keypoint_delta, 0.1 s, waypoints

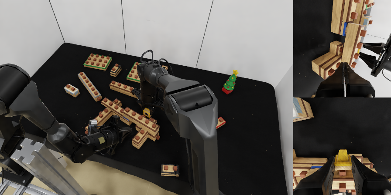R 8 656 477, 0 100 1, 83 0 -56, 30. L -71 650 377, 62 51 60, 17 -83 53, 0. Camera 736, 0 77 63, 100 0 0

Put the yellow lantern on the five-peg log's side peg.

R501500500523500483473500517 L513510506498499505499499505
